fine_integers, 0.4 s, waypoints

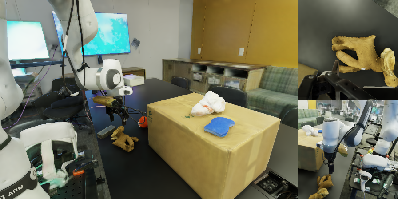R 351 307 161, -1 -1 -100, -55 84 0, 88. Camera 242 -427 560, 36 87 -35, 92 -39 -4
35137,30722,16086,8925,-30011,79,8842

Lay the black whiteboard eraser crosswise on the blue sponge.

30271,46426,9221,9028,-30078,-72,8909
